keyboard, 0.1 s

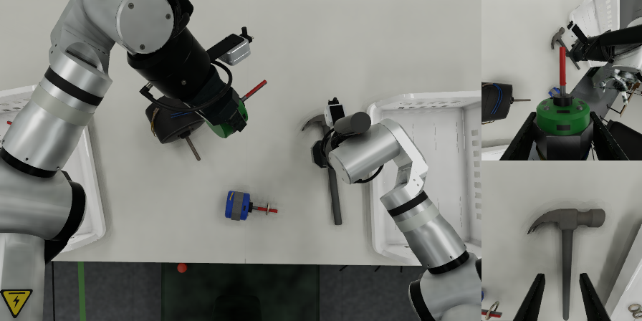R 211 839 27, -2 100 2, 99 2 14, 49. L -37 595 87, 44 81 -38, 64 -58 -50, 70. Camera 896, -1 100 1, 100 1 0

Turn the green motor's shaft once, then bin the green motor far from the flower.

R> a4 r21 s1 q2 j5 x18 L> d1 r1 x15
